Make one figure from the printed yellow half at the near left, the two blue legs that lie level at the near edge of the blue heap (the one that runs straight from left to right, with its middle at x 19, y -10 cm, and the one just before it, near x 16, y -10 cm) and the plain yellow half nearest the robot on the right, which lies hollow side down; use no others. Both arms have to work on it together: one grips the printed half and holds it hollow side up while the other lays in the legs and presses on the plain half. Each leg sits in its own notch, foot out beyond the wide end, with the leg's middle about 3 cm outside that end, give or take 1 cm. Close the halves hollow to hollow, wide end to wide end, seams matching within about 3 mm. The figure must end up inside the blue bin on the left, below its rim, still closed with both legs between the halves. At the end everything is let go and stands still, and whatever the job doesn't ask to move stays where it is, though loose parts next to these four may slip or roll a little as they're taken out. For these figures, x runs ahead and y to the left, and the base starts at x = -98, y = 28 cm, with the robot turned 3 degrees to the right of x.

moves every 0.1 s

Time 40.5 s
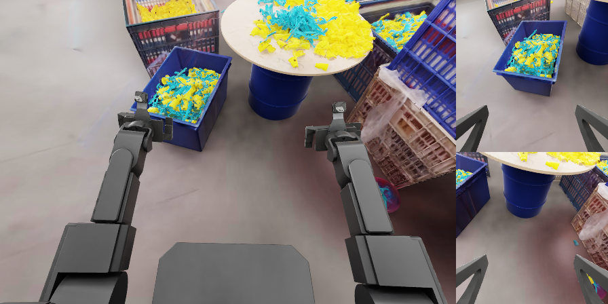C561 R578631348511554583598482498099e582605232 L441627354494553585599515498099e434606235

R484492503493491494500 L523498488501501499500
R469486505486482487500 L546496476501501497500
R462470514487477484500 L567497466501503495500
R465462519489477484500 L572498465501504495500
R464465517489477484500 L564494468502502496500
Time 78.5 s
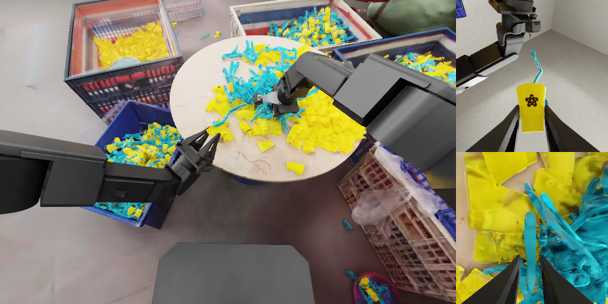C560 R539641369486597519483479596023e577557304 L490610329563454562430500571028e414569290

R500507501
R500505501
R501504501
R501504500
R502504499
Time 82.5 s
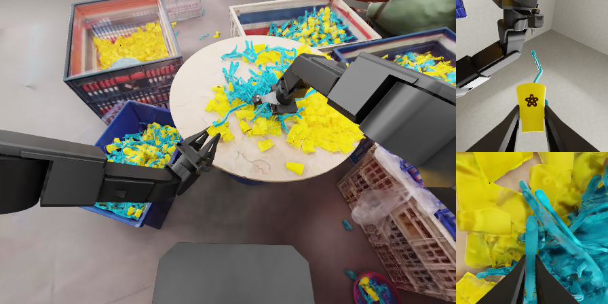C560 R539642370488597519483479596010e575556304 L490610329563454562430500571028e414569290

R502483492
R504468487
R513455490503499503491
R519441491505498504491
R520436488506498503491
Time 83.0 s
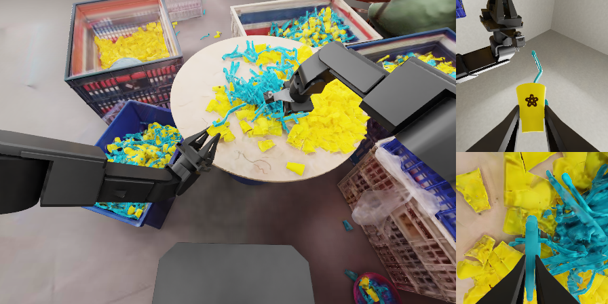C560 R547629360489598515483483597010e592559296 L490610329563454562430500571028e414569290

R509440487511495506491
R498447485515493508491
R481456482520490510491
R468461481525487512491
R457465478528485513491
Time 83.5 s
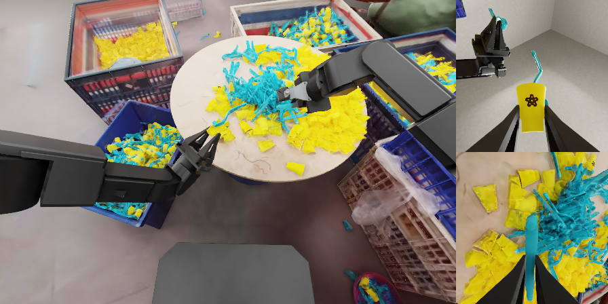C560 R543611353473587540478453586010e608564282 L490610329563454562430500571028e414569290

R454466476529485514491
R453466474529484515491
R455467473529484514491
R455469472527485513491
R454472470526485513491
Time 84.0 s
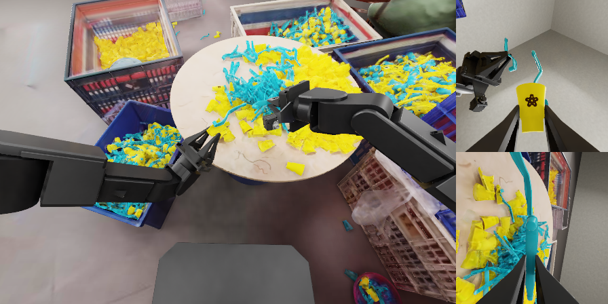C560 R523599343444549567478413545010e613573269 L490610329563454562430500571028e414569290

R456472472526486514491
R458474473525487514491
R463483479520489511491
R465488484516490510491
R474496496510494506491
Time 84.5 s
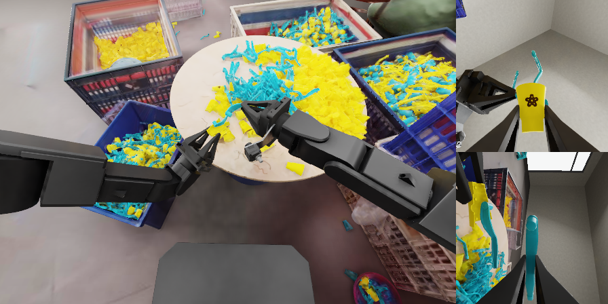C560 R505591333425510565491401506010e609580263 L490610329563454562430500571028e414569290

R485509505505498503491
R490512509503500501491
R490516510
R493508508
R497500506
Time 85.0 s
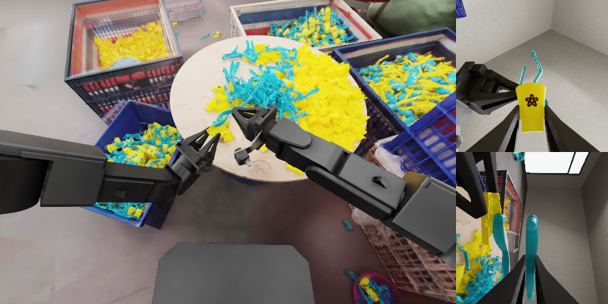C560 R501598335424508565492400504010e604584264 L490610329563454562430500571028e414569290

R500494504
R499493504
R499493504
R499493504
R500493503
R499494503
R499495502
R499496502
R500496501
R500497501
R500497501
R500497501
R500498500
hold
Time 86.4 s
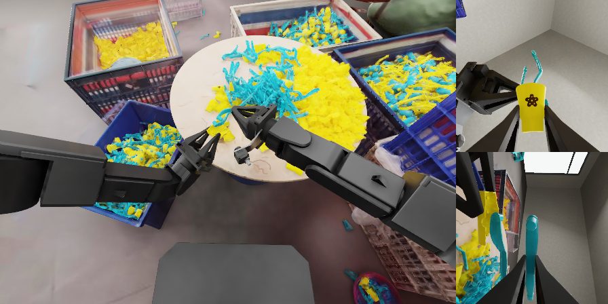C560 R501597335424508565492400503010e604584265 L490610329563454562430500571028e414569290

hold
R501503501501498500491
R501506502501496500491
R503512504
R504514504
R502514501
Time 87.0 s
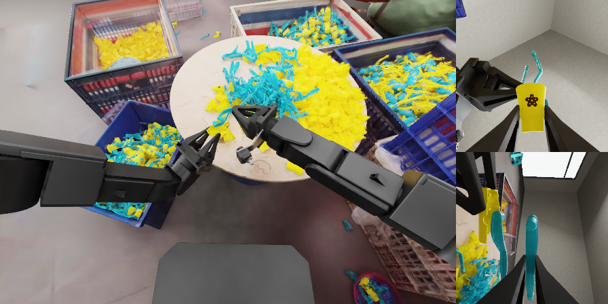C560 R501598336422505562493400500010e604584265 L490610329563454562430500571028e414569290

R501514500
R500515499
R500515498
R500513498
R500511497
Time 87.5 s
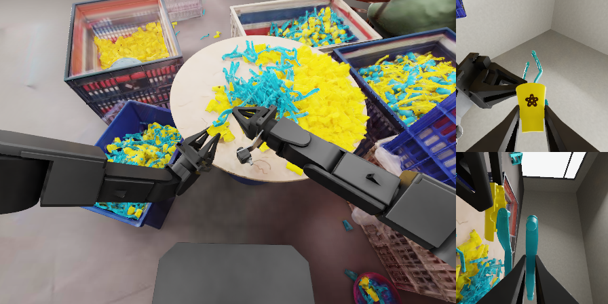C560 R502600337422505562493400499010e603584265 L490610329563454562430500571028e414569290

R500510496
R499509496
R499509496
R500509496
R500508497
R500506498
R500502499
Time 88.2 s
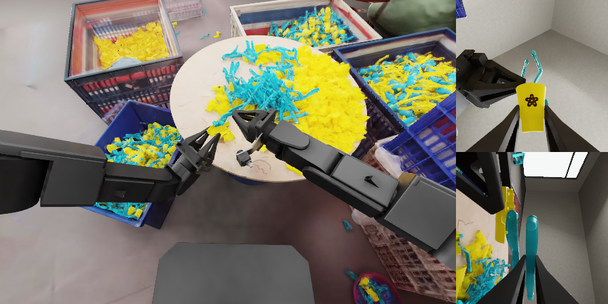C560 R501602336422506562492400501010e603585265 L490610329563454562430500571028e414569290

hold
hold
R500502498
R499505497500499500491
R499509498
R500512500
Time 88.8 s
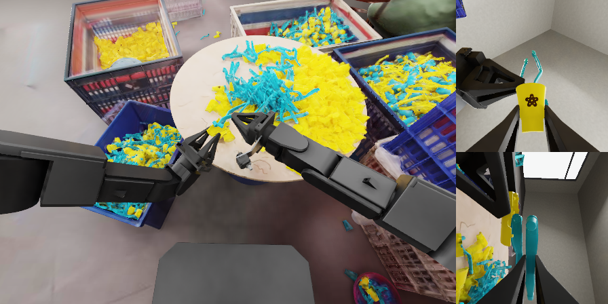C560 R501604336421506561493400500010e602585264 L490610329563454562430500571028e414569290

R501513501
R501513500
R501510500
R500509500
R500509500
